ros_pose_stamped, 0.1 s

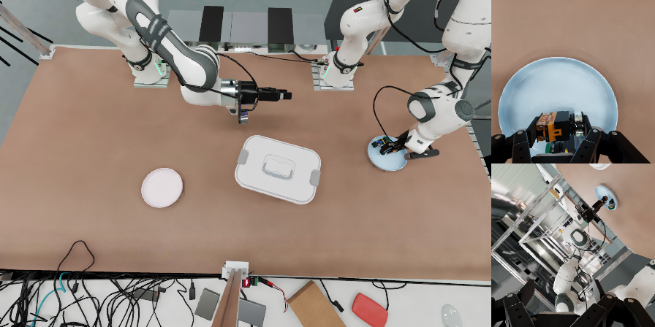R 396 170 375, 2 100 0, -71 1 -71, 89. L 451 717 38, -1 0 -100, 16 -99 0, 66. Camera 836 28 933, -33 0 -95, -2 100 0
right_pose: {position: {x: 0.3963, y: 0.1699, z: 0.3751}, orientation: {x: -0.650, y: 0.276, z: 0.266, w: 0.656}}
right_gripper: {position: 0.0887}
left_pose: {position: {x: 0.4514, y: 0.7173, z: 0.0384}, orientation: {x: -0.997, y: -0.078, z: 0.006, w: 0.000}}
left_gripper: {position: 0.0657}

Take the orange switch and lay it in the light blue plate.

right_pose: {position: {x: 0.3964, y: 0.1699, z: 0.3750}, orientation: {x: -0.651, y: 0.276, z: 0.266, w: 0.656}}
right_gripper: {position: 0.0890}
left_pose: {position: {x: 0.4621, y: 0.7213, z: 0.0245}, orientation: {x: -0.997, y: -0.078, z: 0.002, w: 0.001}}
left_gripper: {position: 0.0314}
